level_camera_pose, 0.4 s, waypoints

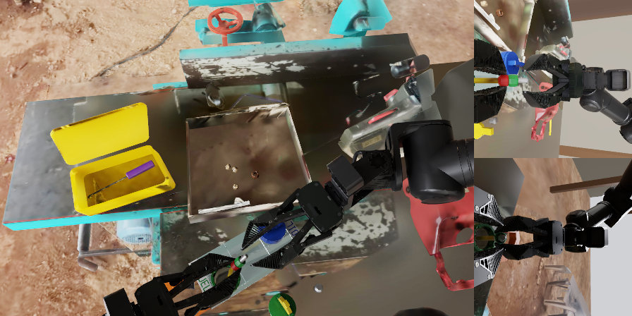R 24 608 146, -83 29 -49, -51 1 86, 29. L -6 631 130, 85 18 50, 51 0 -86, 15. Camera 757, 0 88 48, 100 0 0
R506652286417529451449501586029 L498658282585518550551500414015

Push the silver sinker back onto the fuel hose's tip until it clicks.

R523657287422549460455502590030 L499658282585518550551501414000
